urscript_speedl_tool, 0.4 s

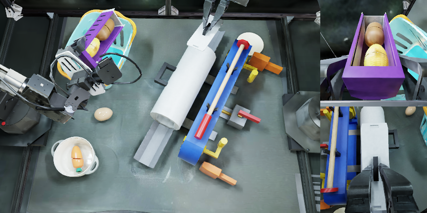R 129 637 493, -35 67 -65, -88 1 48, 9. L -197 635 420, 11 29 95, 43 85 -31, 58. Camera 855, -1 93 36, 100 1 0

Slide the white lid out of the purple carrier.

speedl(in_tool([0.000, 0.000, 0.000, 0.00, 0.00, 0.00]), a=5) # right
rq_move(255) # right
speedl(in_tool([-0.046, -0.024, 0.031, 0.00, 0.00, 0.52]), a=5) # left
rq_move(194) # left
